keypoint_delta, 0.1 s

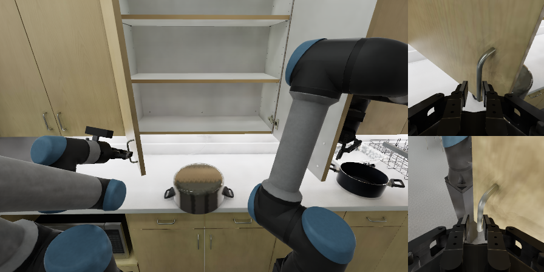R 510 371 648, -52 66 -54, -72 0 70, 22. L -307 372 651, 31 50 81, 93 0 -36, 22. Camera 800, 0 41 91, 100 0 0

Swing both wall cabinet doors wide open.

R516500505509500493500500498 L504501494483500509490500501
